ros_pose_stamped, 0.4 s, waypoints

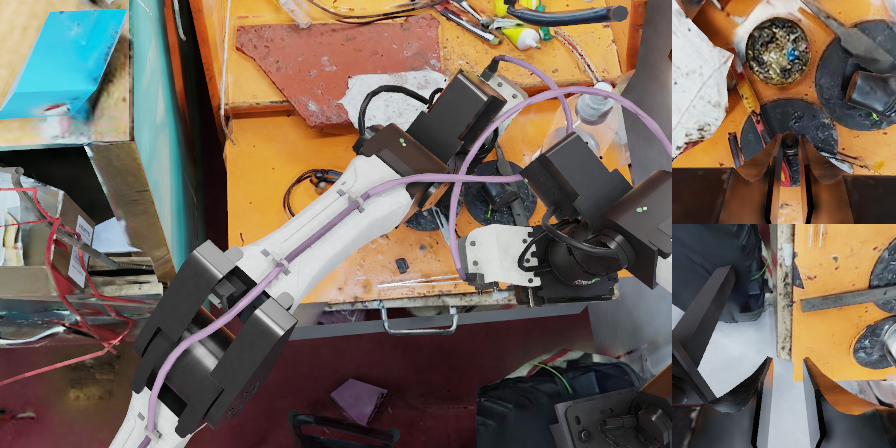R 168 -234 83, 5 17 -98, 99 -13 3, 24. L 328 -137 40, 34 -42 -84, -80 -60 -2, 13. Camera 13 58 969, 29 -6 -96, -21 -98 0
right_pose: {position: {x: 0.1682, y: -0.2342, z: 0.0829}, orientation: {x: -0.747, y: -0.659, z: -0.077, w: 0.049}}
right_gripper: {position: 0.0239}
left_pose: {position: {x: 0.3281, y: -0.1365, z: 0.0399}, orientation: {x: 0.856, y: -0.434, z: 0.255, w: 0.116}}
left_gripper: {position: 0.0130}

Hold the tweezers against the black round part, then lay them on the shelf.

right_pose: {position: {x: 0.1631, y: -0.2336, z: 0.0832}, orientation: {x: -0.747, y: -0.658, z: -0.073, w: 0.060}}
right_gripper: {position: 0.0235}
left_pose: {position: {x: 0.3250, y: -0.1466, z: 0.0327}, orientation: {x: 0.852, y: -0.438, z: 0.256, w: 0.131}}
left_gripper: {position: 0.0000}
